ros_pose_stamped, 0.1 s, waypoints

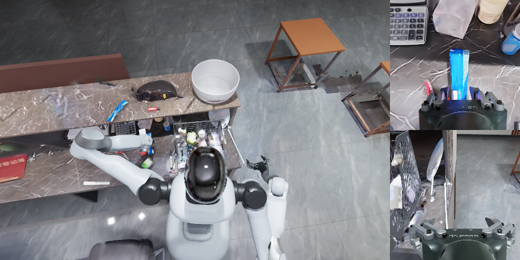R 306 -351 155, 79 20 -58, 25 -97 1, 102. L 418 387 72, 40 12 -91, 28 -96 -1, 43. Camera -173 28 1382, 48 2 -88, 4 -100 0
right_pose: {position: {x: 0.3061, y: -0.3512, z: 0.1545}, orientation: {x: -0.881, y: -0.116, z: -0.455, w: 0.053}}
right_gripper: {position: 0.1018}
left_pose: {position: {x: 0.4177, y: 0.3866, z: 0.0725}, orientation: {x: -0.968, y: -0.138, z: -0.209, w: 0.034}}
left_gripper: {position: 0.0433}

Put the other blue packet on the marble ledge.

left_pose: {position: {x: 0.3759, y: 0.4213, z: 0.1604}, orientation: {x: -0.970, y: -0.053, z: -0.235, w: 0.023}}
left_gripper: {position: 0.0000}
